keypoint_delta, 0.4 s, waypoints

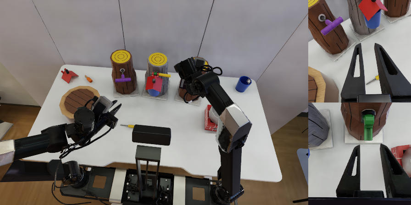R 188 633 519, 21 72 66, 96 -2 -28, 28. L -127 607 389, 50 27 83, 81 21 -55, 19. Camera 865, 2 83 55, 100 -3 0

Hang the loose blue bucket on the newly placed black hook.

R502497500495499502504499500 L500500500
